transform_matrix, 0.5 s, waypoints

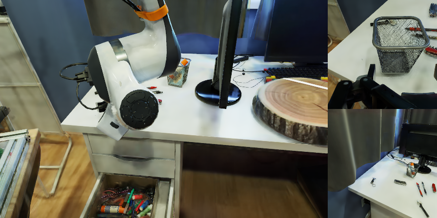R 351 286 102, -6 87 -48, 100 7 -1, 87. Camera 332 -324 478, 21 80 -56, 96 -27 -2
matrix: -0.023 0.998 -0.062 0.351 0.482 0.066 0.874 0.286 0.876 -0.010 -0.483 0.102; gripper: 0.087

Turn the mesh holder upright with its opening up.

done
